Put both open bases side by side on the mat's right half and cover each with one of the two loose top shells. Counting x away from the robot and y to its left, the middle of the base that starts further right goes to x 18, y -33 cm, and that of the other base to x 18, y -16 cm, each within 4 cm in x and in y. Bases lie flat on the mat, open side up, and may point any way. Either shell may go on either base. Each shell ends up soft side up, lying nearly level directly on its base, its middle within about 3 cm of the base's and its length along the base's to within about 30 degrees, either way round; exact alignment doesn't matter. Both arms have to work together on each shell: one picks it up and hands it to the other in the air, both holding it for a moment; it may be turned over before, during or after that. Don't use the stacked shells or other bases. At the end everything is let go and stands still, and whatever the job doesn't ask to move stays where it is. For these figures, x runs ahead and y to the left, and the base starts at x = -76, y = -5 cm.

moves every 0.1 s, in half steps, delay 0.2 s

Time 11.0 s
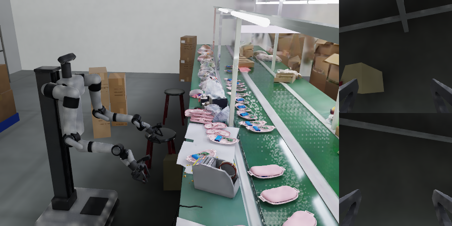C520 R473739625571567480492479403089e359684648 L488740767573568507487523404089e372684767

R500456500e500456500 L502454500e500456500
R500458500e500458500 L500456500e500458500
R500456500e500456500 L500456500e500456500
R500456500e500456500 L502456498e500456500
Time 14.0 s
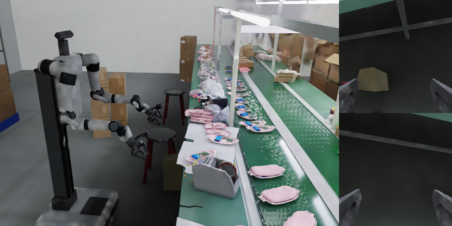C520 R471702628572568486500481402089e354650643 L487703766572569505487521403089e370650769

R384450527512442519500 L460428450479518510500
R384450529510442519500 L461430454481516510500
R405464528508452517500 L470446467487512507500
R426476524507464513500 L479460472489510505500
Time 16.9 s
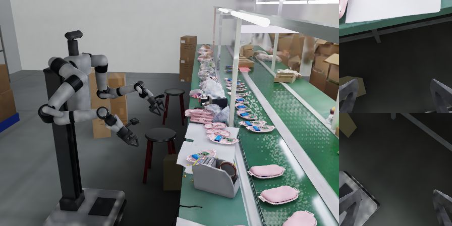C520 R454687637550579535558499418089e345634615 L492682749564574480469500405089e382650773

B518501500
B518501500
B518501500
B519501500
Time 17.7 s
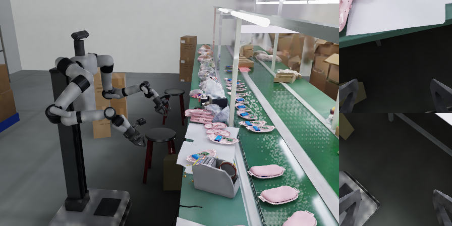C520 R465687636550579535558499418089e356634614 L502682748564574480469500405089e392650772

B519501500
B519501500
B519501500
B519501500
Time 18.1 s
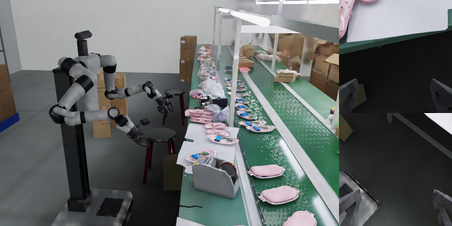C520 R470687635550579535558499418089e361634614 L507682748564574480469500405089e397650772

B518501500
B518501500
B518501500
B519501500
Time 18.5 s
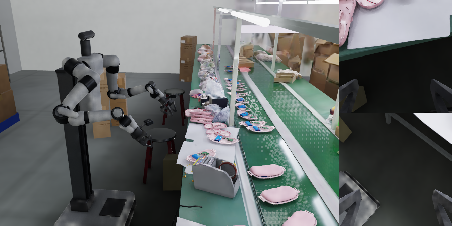C520 R475687635550579535558499418089e366634613 L512682747564574480469500405089e402650771

B519502500
B519502500
B519502500
B519501500
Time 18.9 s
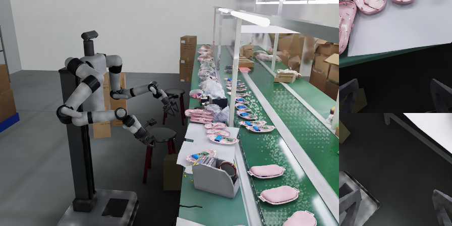C520 R479687634550579535558499418089e370634613 L517682747564574480469500405089e407650771

B519501500
B519501500
B519501500
B519501500
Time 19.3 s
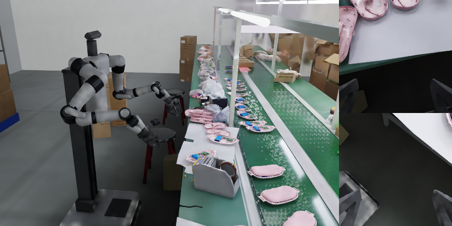C520 R485687634550579535558499418089e375634612 L522682746564574480469500405089e412650770

B519501500
B518501500
B518501500
B518501500
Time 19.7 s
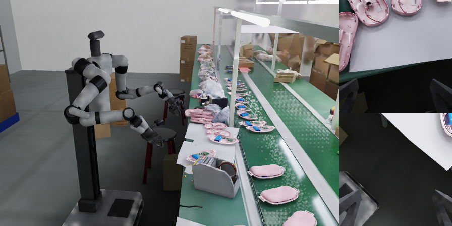C520 R489687633550579535558499418089e380634612 L527682746564574480469500405089e417650770

B519501500
B519501500
B519501500
B519501500
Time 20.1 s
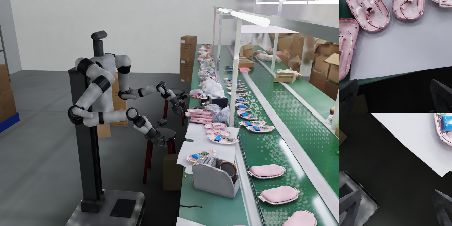C520 R494687633550579535558499418089e385634611 L531682745564574480469500405089e421650769

B519501500
B519501500
B519501500
B519501500
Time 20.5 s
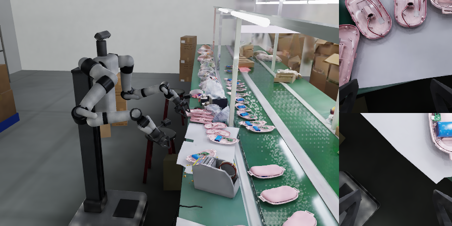C520 R499687632550579535558499418089e390634611 L536682745564574480469500405089e427650769

B519501500
B518501500
B518501500
B518501500
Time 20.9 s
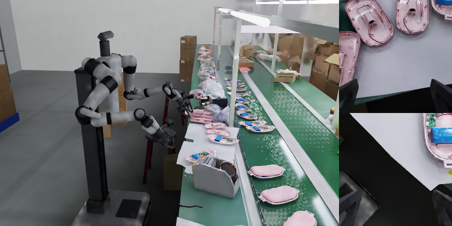C520 R504687632550579535558499418089e395634610 L541682744564574480469500405089e432650768

B519501500
B519501500
B519502500
B519502500
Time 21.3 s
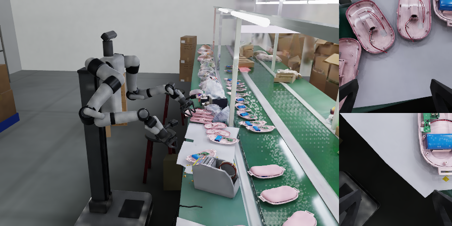C520 R509687631550579535558499418089e400634610 L546682744564574480469500405089e436650768

B519502500
B519501500
B519501500
B519501500
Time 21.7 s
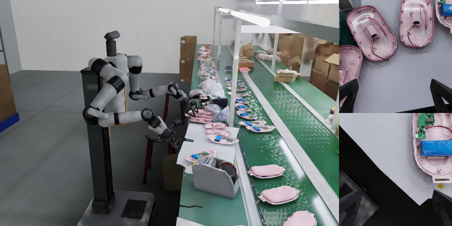C520 R514687631550579535558499418089e405634609 L551682743564574480469500405089e441650767

B519501500
B518501500
B518501500
B518501500
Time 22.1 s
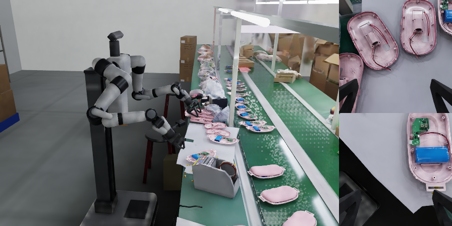C520 R519687630550579535558499418089e410634609 L556682743564574480469500405089e446650767

B519501500
B519501500
B519501500
B519501500
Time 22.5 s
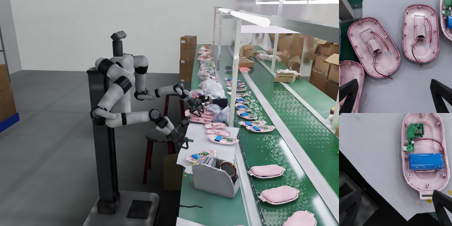C520 R524687630550579535558499418089e415634608 L562682742564574480469500405089e452650766

B519501500
B519501500
B519501500
B519501500
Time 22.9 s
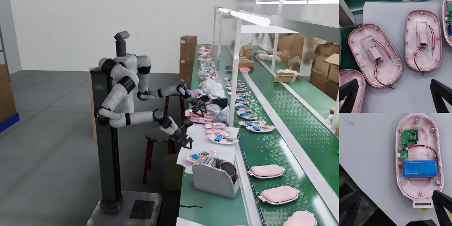C520 R529687629550579535558499418089e420634608 L566682742564574480469500405089e456650766

B519501500
B519501500
B518501500
B518501500
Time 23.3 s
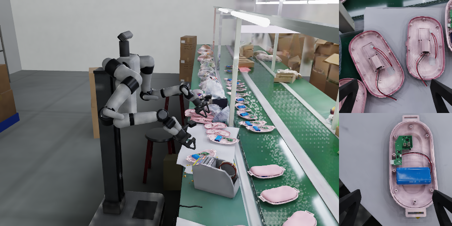C520 R534687629550579535558499418089e425634607 L571682741564574480469500405089e461650765

B518501500
B519501500
B519501500
B519501500
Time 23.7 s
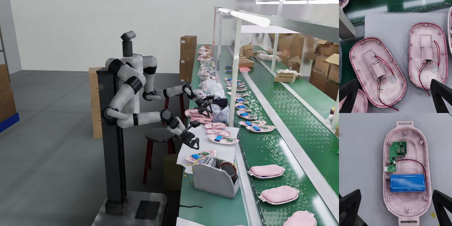C520 R539687628550579535558499418089e429634607 L576682741564574480469500405089e466650765

B514501500
B509501500
hold
hold
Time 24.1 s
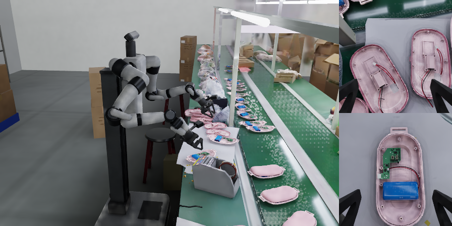C520 R543687628550579535558499418089e434634606 L581682740564574480469500405089e471650764

hold
hold
R502524498493498509495
R502548496486498520495
R503554488483498524500
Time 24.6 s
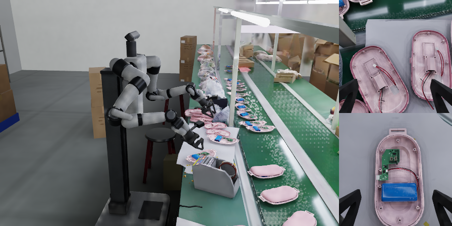C520 R544687628549580535558500419088e436633606 L581682740564574480469500405089e472650764

R512540483480498518500
R513516487487500509500
R509498493
R506496495
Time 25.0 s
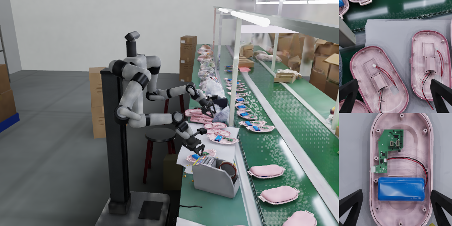C520 R543698627535589528560501420085e445631604 L581682740564574480469500405089e472650764

hold
hold
hold
hold
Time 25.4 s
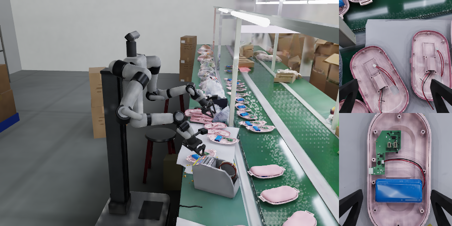C520 R544698627535590527560501420085e446631604 L581682740564574480469500405089e472650764

R500504498
R502510496
R502512496
R502510502
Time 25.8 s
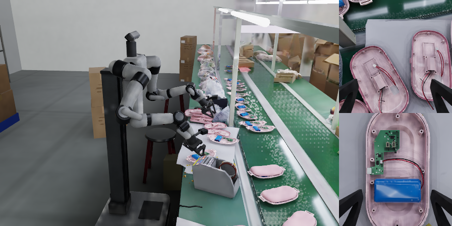C520 R544699626535590526559500419085e446631604 L581682740564574480469500405089e472650764

R502510502
R502510500500500498500
R500510500
R500514504
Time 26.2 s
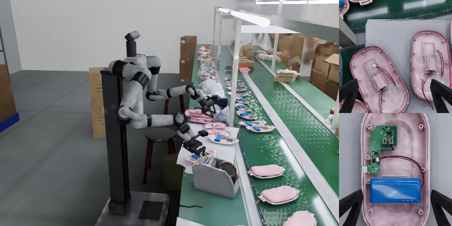C520 R545701625536590525559500419085e447632605 L581682740564574480469500405089e472650764

R498512504
R498510504
R500510502
R500510504
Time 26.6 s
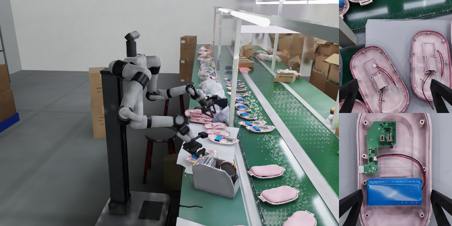C520 R545703626536590525559499419085e447632606 L581682740564574480469500405089e472650764

R500506502
R500500500
hold
hold
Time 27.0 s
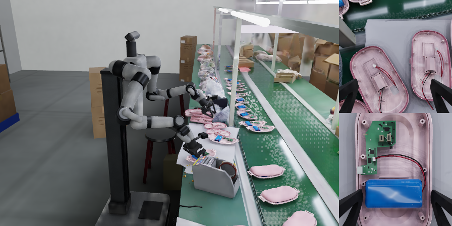C520 R545704626536590525559499419085e447633606 L582682740564574480469500405089e472650764

hold
R500502500500500500460
R500500500500500500460
R500500498500500500460
R500500498498500500460
R500500498500500500460
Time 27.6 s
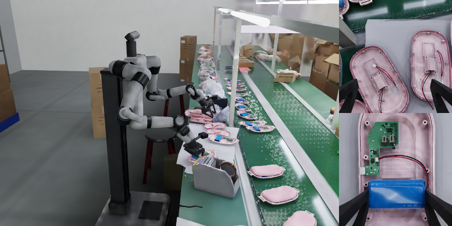C520 R545704626536590526559500419066e447633606 L582682740564574480469500405089e472650764

R498500498500500500460
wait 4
R502474500
R502448500
R524448481500518500490
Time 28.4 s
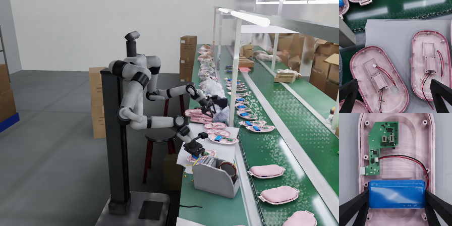C520 R545703626536590526559499419066e447633606 L582682740564574480469500405089e472650764

R547464467502534500490
R551490466502536500490
R550502476504530498490
R529516493504518498490
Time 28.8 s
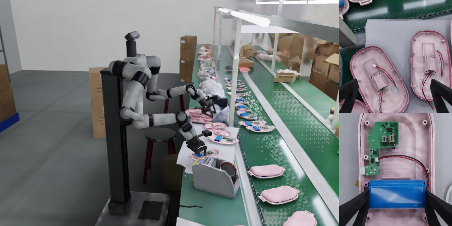C520 R549698619539590518546498411066e449634607 L582682740564574480469500405089e472650764

R512526503502506500490
R505522506
R505514506
R506500503
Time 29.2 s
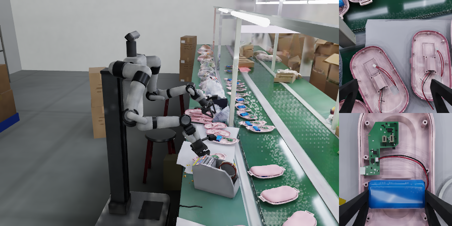C520 R554702617540590515535499407066e454637611 L582682740564574480469500405089e472650764

R505496506
R505496506502500498519
R505496506502500498519
R505496506502498498517
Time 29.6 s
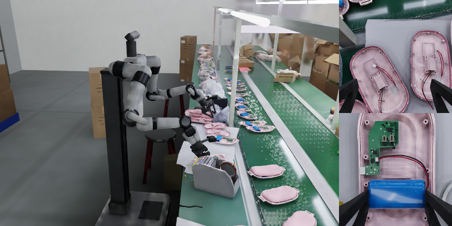C520 R554704617541590515536499407066e454638612 L582682740564574480469500405089e472650764

R502496504
hold
hold
hold
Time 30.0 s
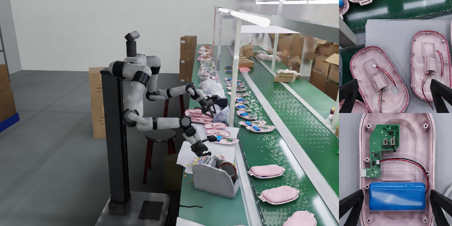C520 R555703617542590515536499407083e454638612 L582682740564574480469500405089e472650764

R500468504
R501438506
R517436542500488500471
R531456577500476502471
R542476610502466502484
R552484607500466498500
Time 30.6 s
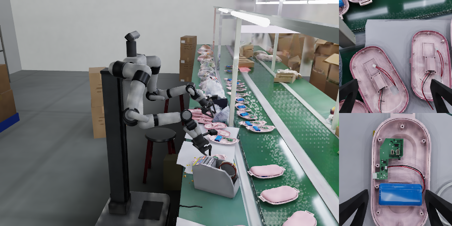C520 R556695622540590517541499409062e456635610 L582682740564574480469500405089e472650764

R554488609500466498500
R555486615500466498500
R557484616500466496500
R559484616502464496500
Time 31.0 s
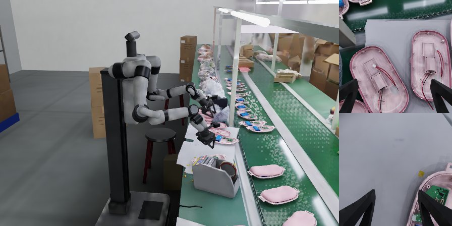C520 R564694646533591527562500422053e469631613 L582682740564574480469500405089e472650764

R555486619502464498500
R555486619502464498500
R556484623502464498500
R552486621502466498500
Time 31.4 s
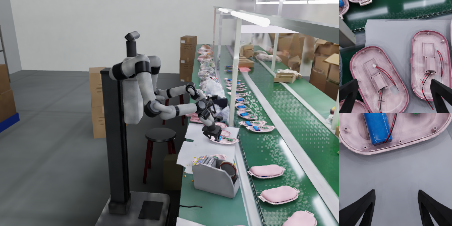C520 R575694672525590535582500443053e486626625 L582682740564574480469500405089e472650764

R535504583502478498500
R517524548502488498500
R503524512
R496514502
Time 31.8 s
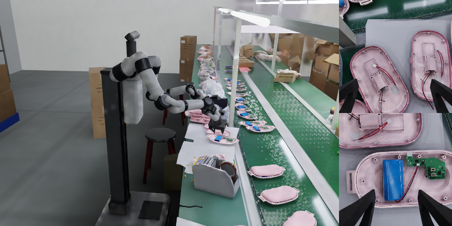C520 R583694689520590540590498457053e496623636 L581682740564574480469500405089e472650764

hold
hold
hold
R502502502
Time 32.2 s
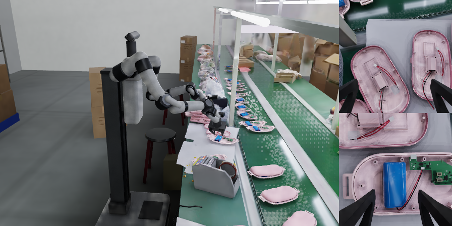C520 R583697690519590539591499458053e497624639 L581682740564574480470500405089e471650764

R502508504500498500500
R501508506
R501508508
R501510508500498502500
R499510506
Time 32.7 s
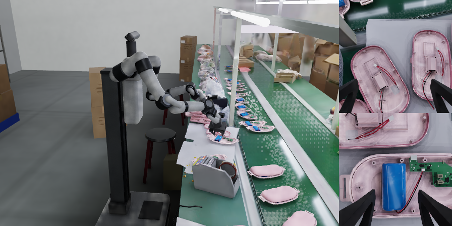C520 R583698690519590539591499459053e497624640 L581682740564574480470500405089e471650764

R498508504
R500510504
R500508502
R498512500
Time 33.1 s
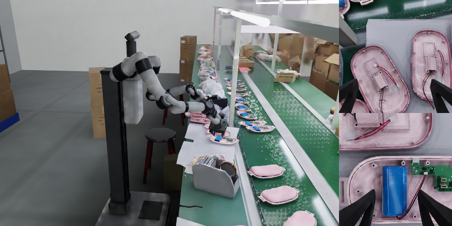C520 R584700691518590539592499460053e498624642 L581682740564574480470500405089e471650764

R500512500
R498510500
R498504502
hold
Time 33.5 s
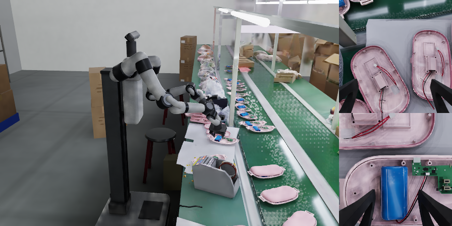C520 R583702691518590540592500460053e498624643 L581682740564574480470500405089e471650764

R500502500500500500460
R500502498500500500460
R500502498500500500461
R498500500500500500467
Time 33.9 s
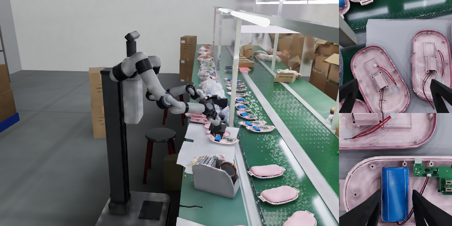C520 R583703691518590540592500460036e498624643 L581682740564574480470500405089e471650764

R498500498500500500467
R500500500500500500467
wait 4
R498476498
R498450498
R483450474500484500490
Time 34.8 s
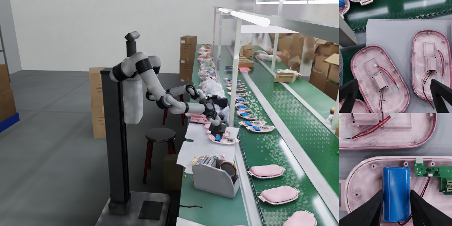C520 R583702691518590540592499460034e498624641 L581682740564574480470500405089e471650764

R470458449500466498490
R457480420498456500490
R450494409498454502490
R448494413498452500490
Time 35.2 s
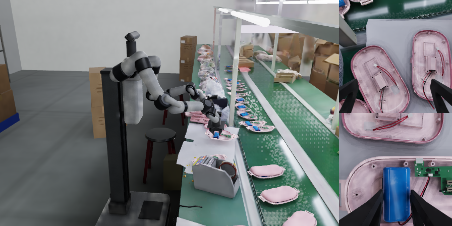C520 R578696686511590543597499476034e495621632 L581682741564574480470500405089e471650764

R451488419500452498490
R451488421498452500490
R451490417498450500490
R464498427498460498490
